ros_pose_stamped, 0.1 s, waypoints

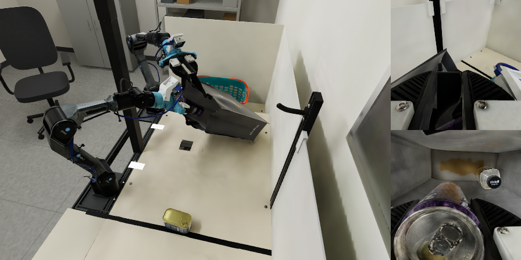R 253 32 250, 54 68 -51, 78 -62 -1, 57. L 266 46 389, 68 -69 -25, -71 -71 0, 25. Camera 464 -750 825, -16 73 -67, 98 22 0
right_pose: {position: {x: 0.2530, y: 0.0316, z: 0.2499}, orientation: {x: -0.783, y: -0.375, z: -0.446, w: 0.217}}
right_gripper: {position: 0.0569}
left_pose: {position: {x: 0.2663, y: 0.0459, z: 0.3885}, orientation: {x: 0.731, y: -0.301, z: 0.564, w: 0.236}}
left_gripper: {position: 0.0253}

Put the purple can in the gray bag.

right_pose: {position: {x: 0.2562, y: 0.0333, z: 0.2509}, orientation: {x: -0.784, y: -0.373, z: -0.446, w: 0.218}}
right_gripper: {position: 0.0502}
left_pose: {position: {x: 0.2663, y: 0.0459, z: 0.3885}, orientation: {x: 0.731, y: -0.300, z: 0.566, w: 0.236}}
left_gripper: {position: 0.0000}
